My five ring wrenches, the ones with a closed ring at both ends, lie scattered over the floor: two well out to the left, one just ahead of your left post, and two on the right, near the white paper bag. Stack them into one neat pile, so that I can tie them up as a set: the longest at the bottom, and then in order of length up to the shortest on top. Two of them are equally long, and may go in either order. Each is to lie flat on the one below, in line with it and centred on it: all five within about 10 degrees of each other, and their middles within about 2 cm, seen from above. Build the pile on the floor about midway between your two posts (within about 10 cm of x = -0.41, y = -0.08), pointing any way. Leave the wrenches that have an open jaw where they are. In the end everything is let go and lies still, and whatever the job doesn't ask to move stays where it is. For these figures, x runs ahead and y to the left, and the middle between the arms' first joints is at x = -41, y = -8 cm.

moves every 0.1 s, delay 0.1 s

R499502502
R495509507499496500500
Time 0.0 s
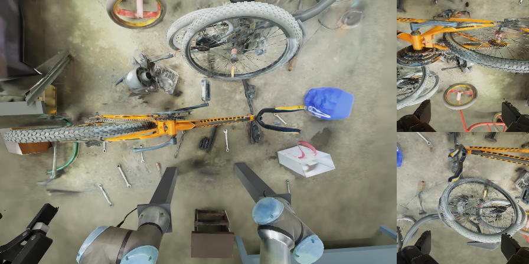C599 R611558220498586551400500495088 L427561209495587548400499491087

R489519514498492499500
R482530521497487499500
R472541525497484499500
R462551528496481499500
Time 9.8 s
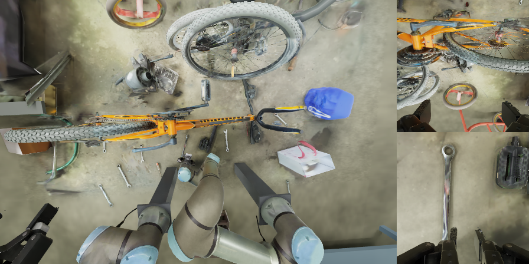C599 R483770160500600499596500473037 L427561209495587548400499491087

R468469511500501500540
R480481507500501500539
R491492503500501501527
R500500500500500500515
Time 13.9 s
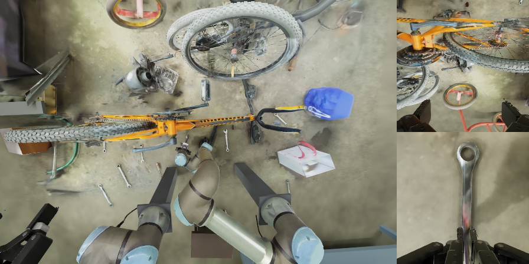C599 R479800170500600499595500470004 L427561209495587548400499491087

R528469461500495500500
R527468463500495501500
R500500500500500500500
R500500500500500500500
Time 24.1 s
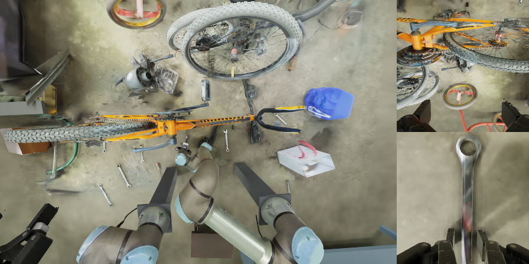C599 R478809170500600500595500469032 L427561209495587548400499491087

R499499501
R499499501500500500469
R499499500500500500469
R499499500500500500469
R500500500500500500484
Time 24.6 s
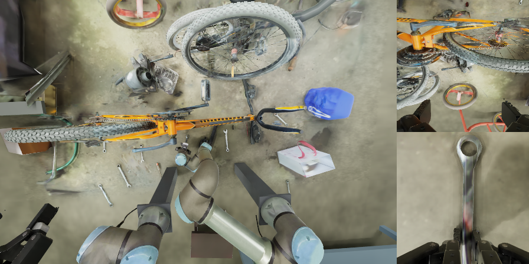C599 R478809171500600500595500469013 L427561209495587548400499491087

R500500500500500500488
R500500500500500500488
R500500500500500500488
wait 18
R500496500
R500491500
R500481500
R500475500
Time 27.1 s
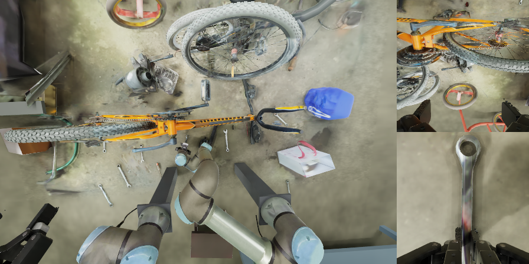C599 R478806171500600500595500469013 L427561209495587548400499491087

R510470486500498500490
R520470473500495500490
R528469462500493500490
R527469463500493500490
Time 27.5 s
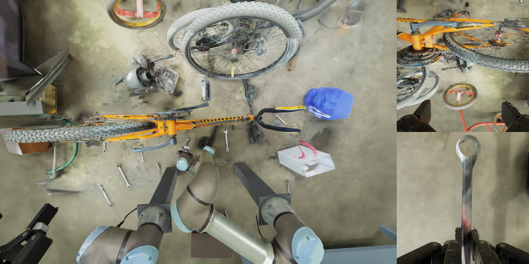C599 R484795163500600500597500474013 L427561209495587548400499491087

R528469462500493500490
R528469463500492500490
R528469463500491501490
R528469463500491500490
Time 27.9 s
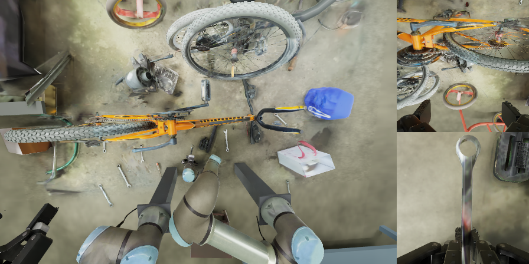C599 R494784149500600500599500484013 L427561209495587548400499491087

R527469462500490500490
R527469461500490500490
R524469460500489500490
R523469459500488500490
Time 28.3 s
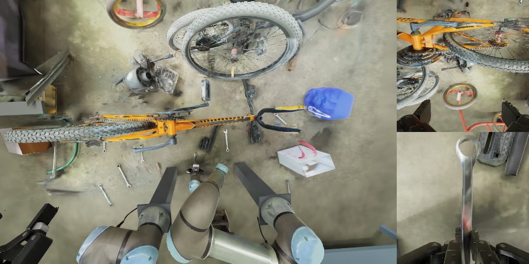C599 R504772135500600500600500496013 L427561209495587548400499491087

R513480474500492500490
R506492490500496500490
hold
hold
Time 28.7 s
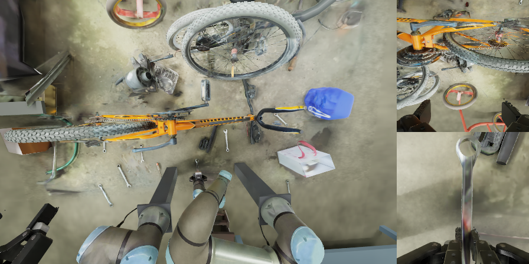C599 R508767128500600500600500504013 L427561209495587548400499491087

hold
hold
R503508497
R511528489
R524553478
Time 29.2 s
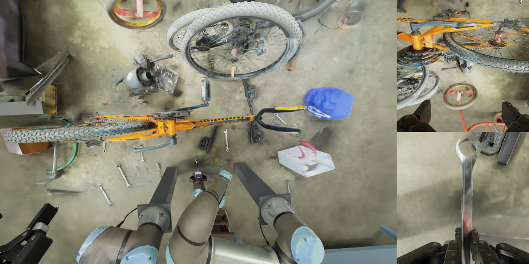C599 R508770127500600500600500503013 L427561209495587548400499491087

R537571469
R547574466
R548564469
R537543479
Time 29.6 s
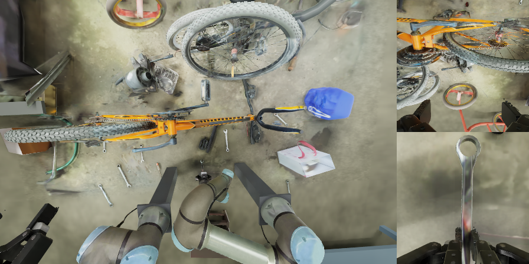C599 R523795116500600500600500503013 L427561209495587548400499491087

R519520490
R506505497
hold
hold
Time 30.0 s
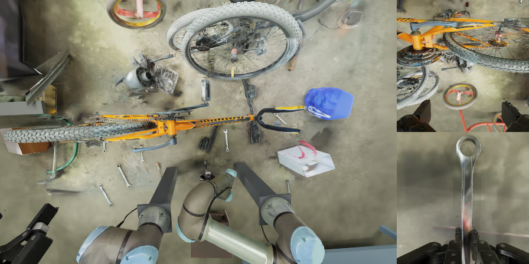C599 R527800114500600500600500504013 L427561209495587548400499491087

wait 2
R501503500
R501506500
R500507500
R500507500
R500506500
R501506500
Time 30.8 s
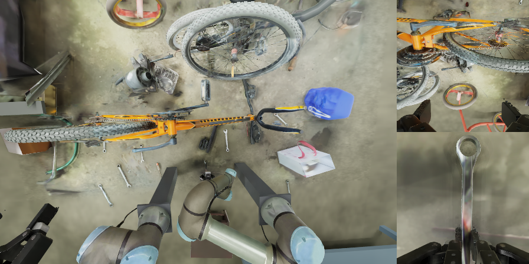C599 R527803114500600500600500504013 L427561209495587548400499491087

R501504500
R501504500
R500504500
R500504500
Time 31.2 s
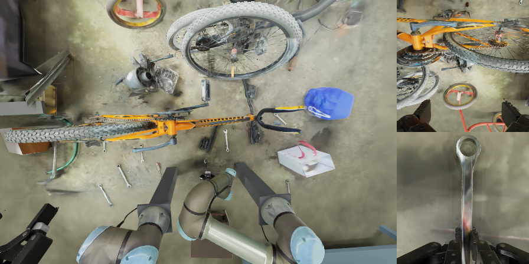C599 R527804114500600500600500504013 L427561209495587548400499491087

R500504500
R501503500
R501503500
R501503500
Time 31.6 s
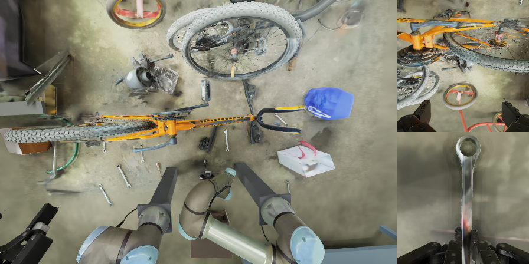C599 R527805114500600500600500504013 L427561209495587548400499491087

R500504500
R501504500
R501503500
R501503500
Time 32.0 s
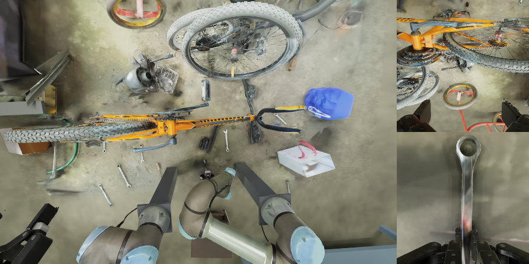C599 R527806114500600500600500504013 L427561209495587548400499491087

R500503500
R500503500
hold
hold
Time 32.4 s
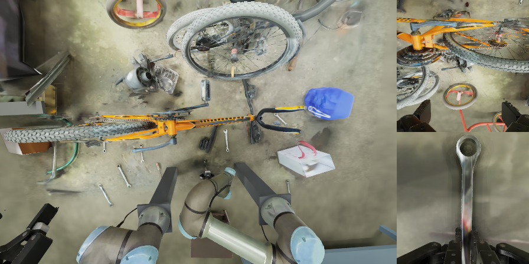C599 R527807114500600500600500504013 L427561209495587548400499491087

hold
hold
R501500500500500500540
R500500500500500500540
R500499500500500500540
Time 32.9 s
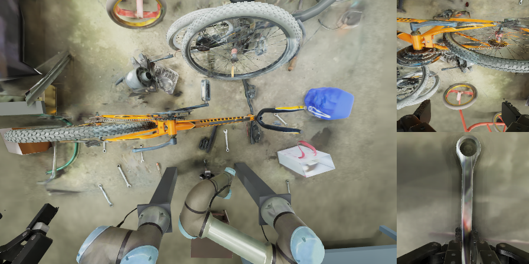C599 R527807114500600500600500504023 L427561209495587548400499491087

R500499500500500500540
R500485500500500500540
R499470500500500500540
R501461520500507500529
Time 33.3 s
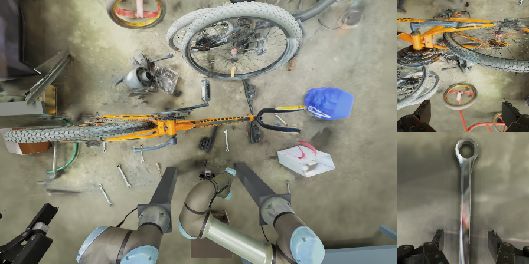C599 R528803114500600500600500504071 L427561209495587548400499491087

R503463539500514500517
R507464554500519500505
R508464553500519501500
R512464553500519501500
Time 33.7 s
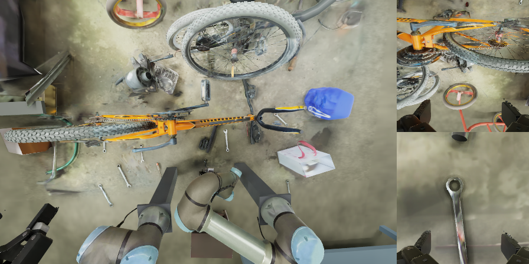C599 R530789129500600500599500484088 L427561209495587548400499491087

R514464552500520501500
R517464551500520500500
R518464550500520500500
R521464549500520500500
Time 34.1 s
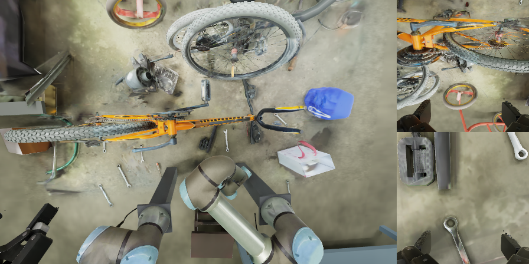C599 R536776148500600500591500460088 L427561209495587548400499491087

R523464549500520500500
R526465547500520500500
R527464547500520500500
R530464544501521500500
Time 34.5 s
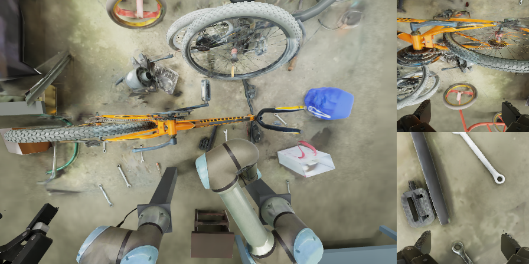C599 R546764165500600500578500438088 L427561209495587548400499491087

R532464544501521500500
R535465541500521500500
R536464540500520500500
R523477525500512500500
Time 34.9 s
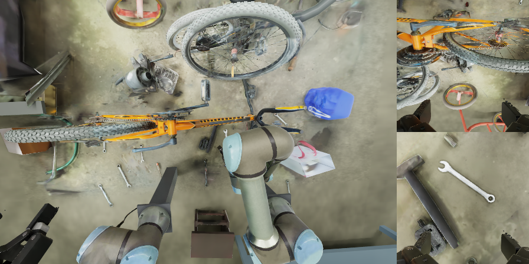C599 R558751180500600500559500419088 L427561209495587548400499491087

R510490511500505500500
hold
hold
hold
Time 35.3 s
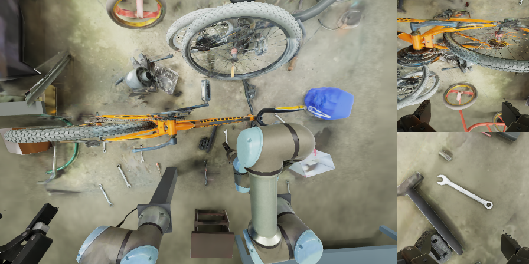C599 R561748182500600500556499417088 L427561209495587548400499491087

R502500504501502500500
R511501509500506500500
R523503517500512500500
R538506522500518500500
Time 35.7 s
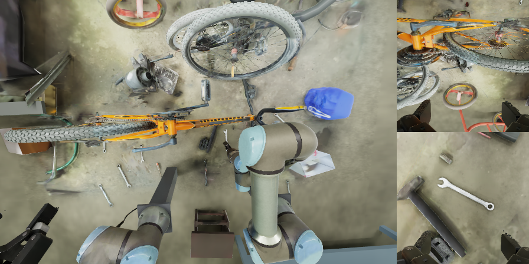C599 R564749185500600500550500413088 L427561209495587548400499491087

R549507526500523500500
R559509526500527500500
R567509523500529500500
R573510517500531500500
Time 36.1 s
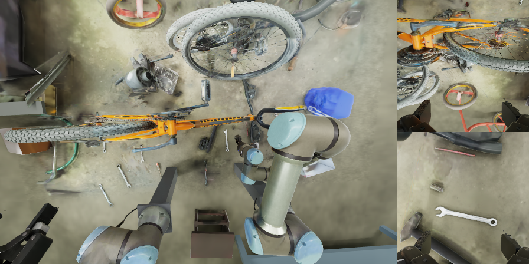C599 R584751195500600500520500402088 L427561209495587548400499491087

R576510510500531500500
R574510503500531500500
R570510496500529500500
R562508492500526500500
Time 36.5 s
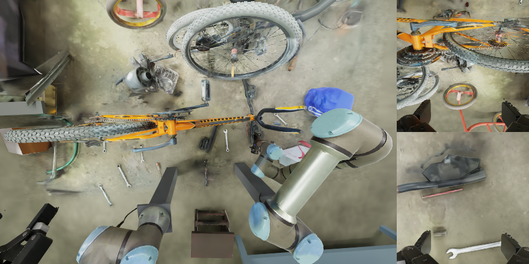C599 R612755197501600500481500402088 L427561209495587548400499491087

R552507490500521500500
R539505490500516501500
R524504492500510501500
R509502496500505501500
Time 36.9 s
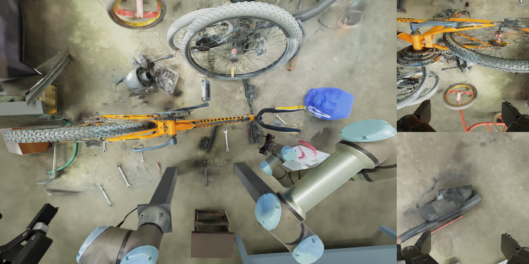C599 R628757194500600500460500408088 L427561209495587548400499491087

R501501498
hold
hold
hold
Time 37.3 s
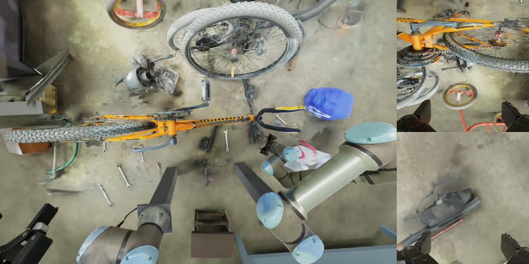C599 R628757194500600500459500409088 L427561209495587548400499491087

R502504502
R511514509500502500500
R524527521500504500500
R538538532500506500500
R550543542500508500500
R561544549500509500500
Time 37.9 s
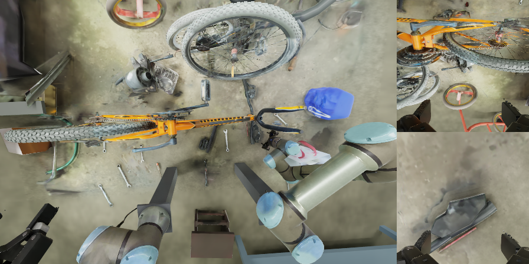C599 R640769204500600500453500412088 L427561209495587548400499491087

R568540554500510500500
R572533557499509500500
R571525556499509500500
R567516552500508500500
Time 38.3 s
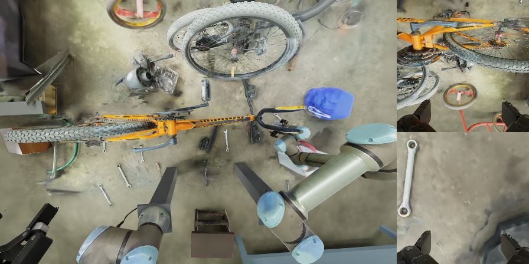C599 R666782224500600500443500418088 L427561209495587548400499491087

R559509544500508500500
R546504534500506500500
R529501521500504500500
R513500509
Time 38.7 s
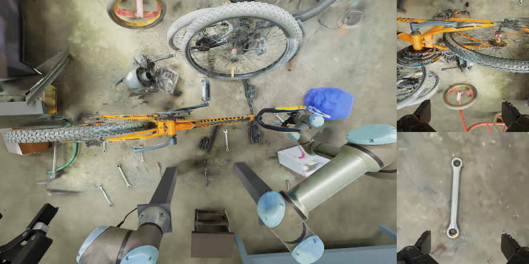C599 R684784238500600500437500423088 L427561209495587548400499491087

R502500501
hold
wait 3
L496503502
L484510508498499503500
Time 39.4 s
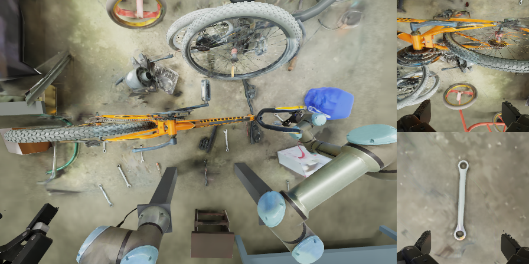C599 R685784238500600500436500423088 L427561209495587548400499491087

L465522514495499506500
L445534519492499508500
L426546517490499508500
L410556510488498507500
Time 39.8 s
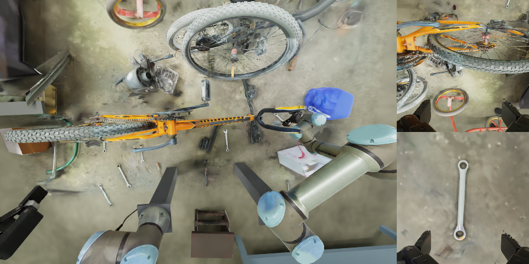C599 R685784238500600500436500423088 L410572215487590541401490491087

L399564497486498507500
L393569483486498505500
L395571470487499503500
L404567460489499500500
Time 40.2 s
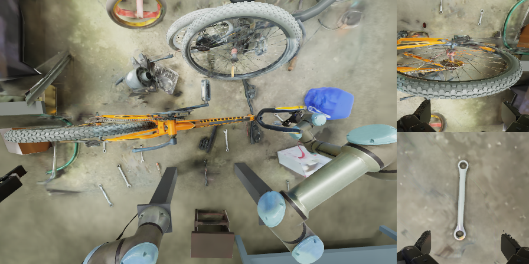C599 R685784238500600500436500423088 L372596211479595525402481491087

L420560456490500499500
L440548459492500499500
L464531472495500499500
L485514487
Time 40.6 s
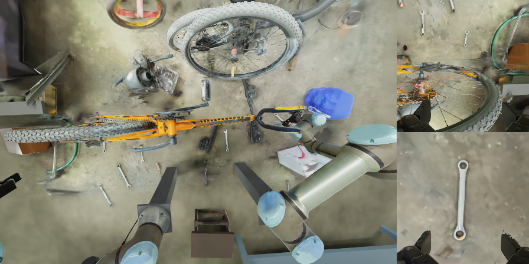C599 R685784238500600500436500423088 L348614197480597515402481493087

L497504497
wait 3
L496502499
L487508498
L472517496499498500500
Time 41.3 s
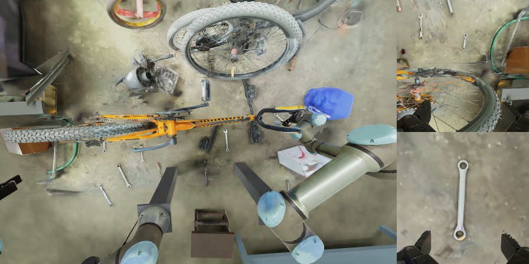C599 R685784238500600500436500423088 L346616196480597514402481493087

L457527492498496499500
L443538486497495499500
L431550477496495498500
L423562468496495497500
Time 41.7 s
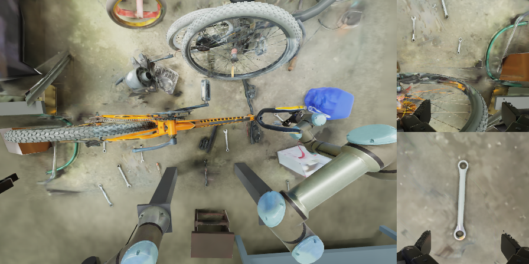C599 R685784238500600500436500423088 L327629191481598510402482488087

L417575455496494496500
L417588440497493496500
L420600425497493496500
L428610411497493496500
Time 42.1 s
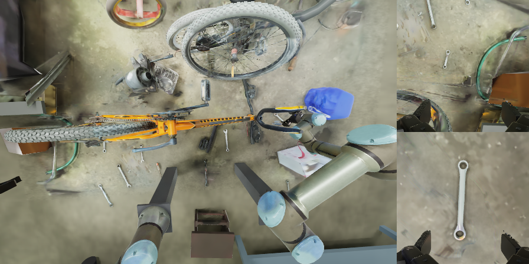C599 R685784238500600500436500423088 L297659171485599504403487481087

L456573439498495497500
L466578432498495497500
L471591418499494496500
L475581426499495497500
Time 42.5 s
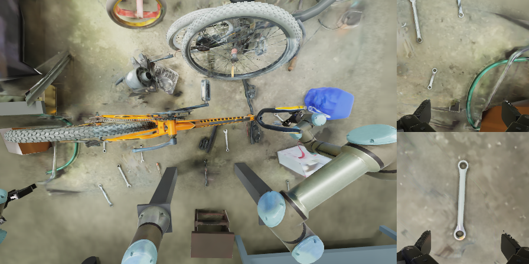C599 R685784238500600500436500423088 L283686149489599501404490475087

L487580426499495497500
L496590416499496497500
L498580425499496497500
L508575430500496497500
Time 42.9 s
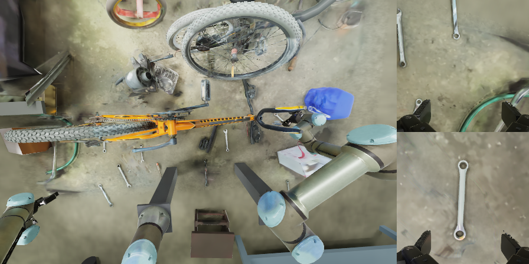C599 R685784238500600500436500423088 L278724114494600499405494469087

L516579428501495497500
L528604406501494496500
L533589422501495496500
L533572438500496497500
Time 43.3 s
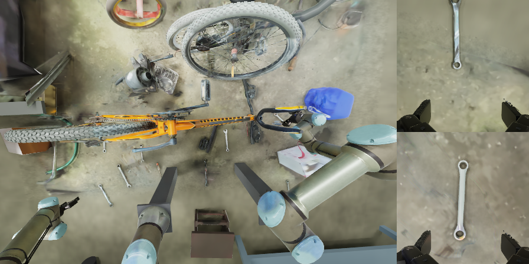C599 R685784238500600500436500423088 L286754087498600500407498463087

L528553456500497498500
L519533474
L508514488
L501503497
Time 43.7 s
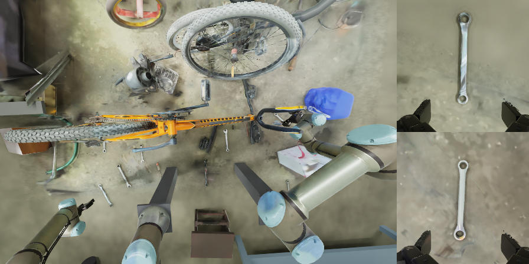C599 R685784238500600500436500423088 L294768075500600500408500460087

hold
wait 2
L500512496
L500543485
L504580473500501500500
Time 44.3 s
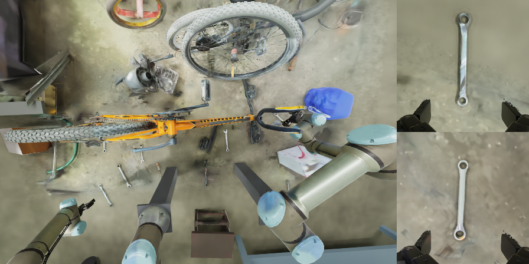C599 R685784238500600500436500423088 L293773074500600500408500460087

L512602467
L520599469
L519570479
L511534490
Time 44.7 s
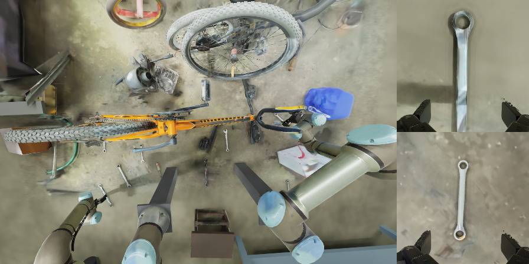C599 R685784238500600500436500423088 L299807063500600500408500461087

L503508498
hold
hold
hold
L499500499500501500460
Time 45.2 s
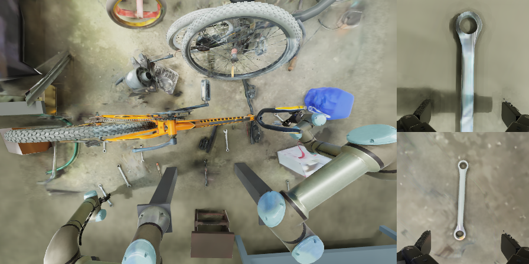C599 R685784238500600500436500423088 L299809062500600500408500461087

L499500499500501500460
L500500500500500500460
L501501500500500499460
L501500500500500500460
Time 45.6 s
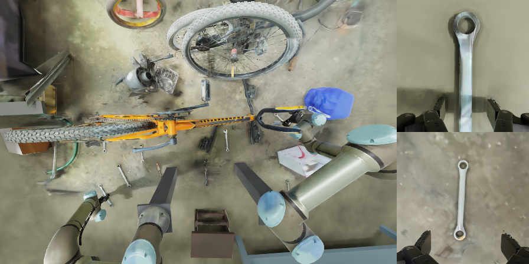C599 R685784238500600500436500423088 L299809062500600500408500461044

L500500500500500500460
L501500500500500500471
L499500500500500500484
L499500500500500500484
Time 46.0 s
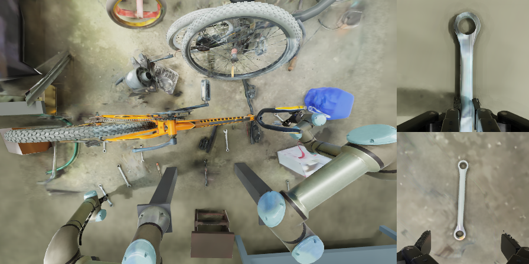C599 R685784238500600500436500423088 L299809062500600500408500462016

L499500500500500500484
hold
hold
hold
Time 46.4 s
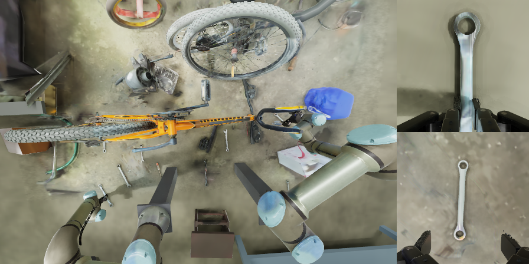C599 R685784238500600500436500423088 L299809062500600500408500462016

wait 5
L500495500
L500491500
L500480500
L497473500
L514467493500494501490
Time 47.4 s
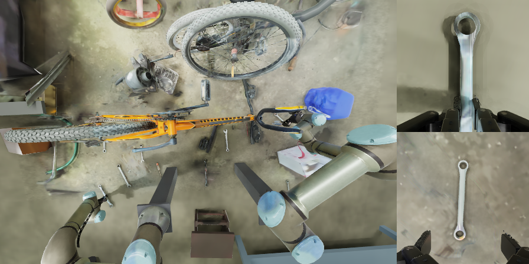C599 R685784238500600500436500423088 L300804062501600500408501462016

L530467485500488501490
L544466479500483500490
L543466480500483500490
L543465481500482500490
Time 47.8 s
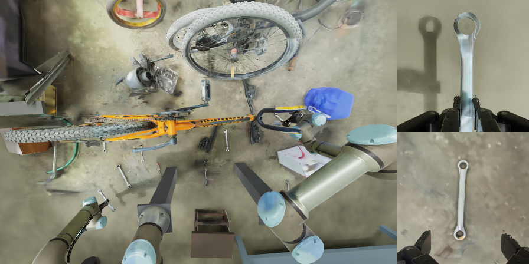C599 R685784238500600500436500423088 L313793056501600500416501447016

L544465480500481500490
L542466480500480500490
L542467480500480501490
L540468480500480501490
